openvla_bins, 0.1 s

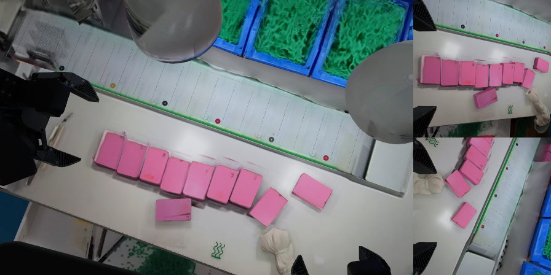R 206 189 838, -8 -43 90, 99 -14 3, 96. L -201 -9 888, 54 31 78, -24 95 -21, 103. Camera 998, 0 -22 -98

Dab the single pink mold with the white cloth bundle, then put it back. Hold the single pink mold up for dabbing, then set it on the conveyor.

124 130 132 123 127 125 220 133 134 130 130 127 142 243
